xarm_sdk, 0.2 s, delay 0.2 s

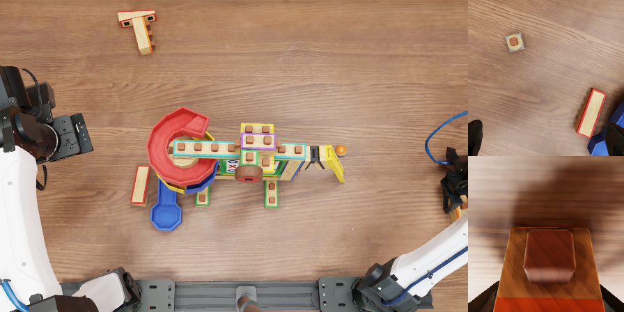R 183 -492 21, -52 0 -86, 3 -100 -1, 56. L 273 345 221, 29 8 -95, 30 -95 1, 83. Camera 26 42 910, 31 -2 -95, -1 -100 2
right.set_servo_cartesian([183.0, -492.4, 20.7, -179.1, 31.1, 2.2])
right.set_gripper_position(514)
left.set_servo_cartesian([273.4, 345.1, 220.8, 179.2, -17.7, 17.7])
left.set_gripper_position(760)

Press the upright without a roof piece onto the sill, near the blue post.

right.set_servo_cartesian([183.3, -492.6, 20.5, -179.1, 31.1, 2.3])
right.set_gripper_position(123)
left.set_servo_cartesian([273.5, 345.0, 220.9, 179.2, -17.7, 17.6])
left.set_gripper_position(761)
